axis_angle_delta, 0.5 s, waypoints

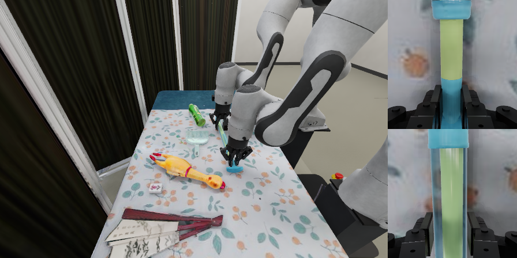R 469 -144 29, 0 0 -100, -99 -12 0, 28. L 436 112 27, 1 0 -100, -99 -13 -1, 15. Camera 580 596 550, 4 -81 -59, -100 -5 0

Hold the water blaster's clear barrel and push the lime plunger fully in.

right position: 0.0 0.0 -0.3; rotation: -0.11 -0.16 0.98 0.1; gripper: 0.0
left position: 0.0 -1.5 -0.4; rotation: -0.24 0.69 -0.68 0.7; gripper: 0.0
